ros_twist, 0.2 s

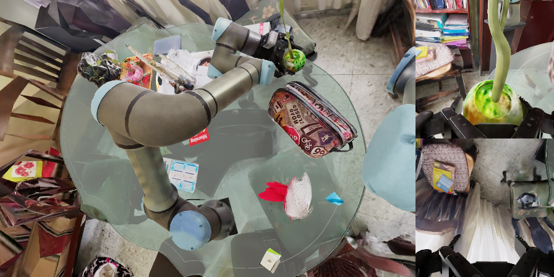R 363 -516 438, 50 -7 -86, 13 99 0, 88. L 390 -131 29, -52 -57 -64, -75 67 1, 88. Camera 1 -1 852, 33 33 -89, -36 -82 -44

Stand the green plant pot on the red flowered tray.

right_twist: {linear: {x: 0.000, y: 0.000, z: 0.000}, angular: {x: 0.00, y: 0.00, z: 0.00}}
right_gripper: {position: 0.088}
left_twist: {linear: {x: 0.000, y: 0.000, z: 0.000}, angular: {x: -0.01, y: -0.01, z: 0.00}}
left_gripper: {position: 0.047}
